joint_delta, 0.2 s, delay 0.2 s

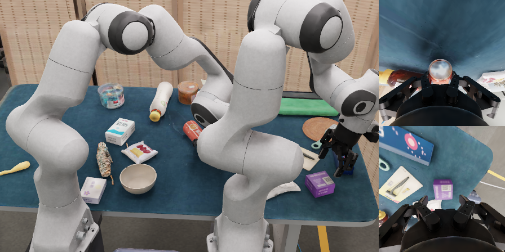R joints -14 7 -32 -145 13 133 -35, 274 -517 93, -13 28 -95, -92 -40 1, 85. L joints -34 34 -19 -121 72 127 -9, 417 -114 33, 52 36 -77, -57 82 0, 51. Camera -871 -207 1088, 79 9 -61, 11 -99 0

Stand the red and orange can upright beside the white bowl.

R495555521489552550441501 L526403467464433484571460
